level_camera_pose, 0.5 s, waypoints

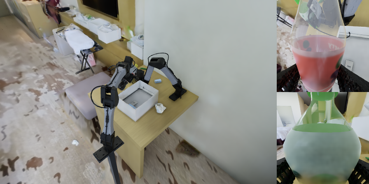R -98 939 1357, -61 -5 79, 79 3 61, 90. L -98 790 1037, -4 81 58, 82 36 -44, 74. Camera 1040, 0 67 74, 100 0 0
R476735589439495579579503561090 L476698509496581558582536456074

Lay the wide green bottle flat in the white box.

R476728589439496579579501561076 L482705500487592538574534443060
